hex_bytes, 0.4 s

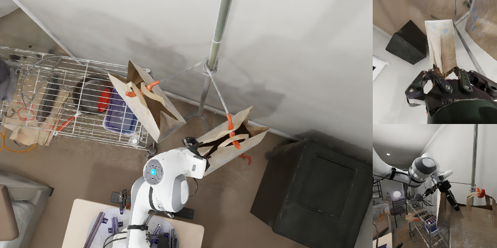R 68 1125 57, 47 85 22, -47 3 88, 57. Camera 1469, 0 99 14, 100 0 0

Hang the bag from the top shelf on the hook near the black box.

7FB7FC7FE7EF8017F5000
